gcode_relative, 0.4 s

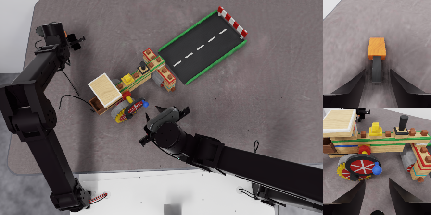R 254 50 142, 71 47 -52, 55 -84 0, 36. L 599 403 25, 66 27 -70, 38 -93 0, 39. Camera 76 32 765, 30 -1 -95, -5 -100 0

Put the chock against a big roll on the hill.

T1 G91 G1 X0.0 Y0.0 Z0.0 A0.0 B0.0 C0.0 S35.6
T2 G91 G1 X4.5 Y1.6 Z-7.1 A0.0 B0.0 C0.0 S38.4
